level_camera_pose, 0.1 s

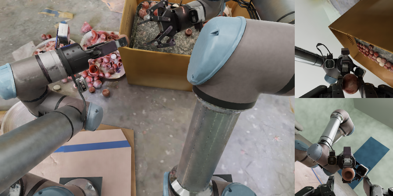R -9 431 398, -84 -11 -53, -31 -70 64, 56. L -77 423 358, 82 16 54, -48 70 53, 31. Camera 900, 0 92 39, 100 -1 0
R498608349416489447469430564056 L481606340582516554452570553031

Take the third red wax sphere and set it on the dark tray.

R496607348417486446470430565056 L483605340583514554453570554000
